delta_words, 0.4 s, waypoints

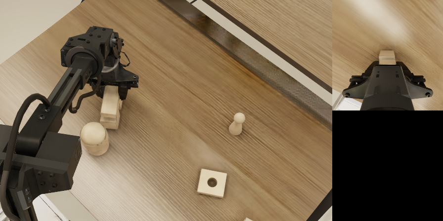R -99 697 373, 0 100 -1, 100 0 -10, 29. Camera 748, 0 90 43, 100 0 0

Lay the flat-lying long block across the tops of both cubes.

R left 2 down 6 near 1 tipaway 0 close 7
